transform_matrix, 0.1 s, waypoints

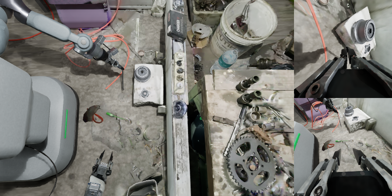R 278 -165 222, 15 76 -64, 95 -29 -13, 39. L 351 340 144, 58 -17 -80, 61 -56 56, 4. Camera 491 -115 1185, 1 24 -97, 100 -5 -1
right matrix: 0.286 0.947 0.145 0.278 0.582 -0.292 0.759 -0.165 0.761 -0.132 -0.635 0.222; gripper: 0.039
left matrix: 0.546 0.607 0.577 0.351 0.808 -0.565 -0.170 0.340 0.222 0.559 -0.799 0.144; gripper: 0.004

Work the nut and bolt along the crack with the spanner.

right matrix: 0.285 0.947 0.145 0.278 0.586 -0.292 0.756 -0.164 0.758 -0.130 -0.639 0.222; gripper: 0.040
left matrix: 0.480 0.687 0.545 0.343 0.873 -0.312 -0.376 0.279 -0.088 0.657 -0.749 0.098; gripper: 0.000
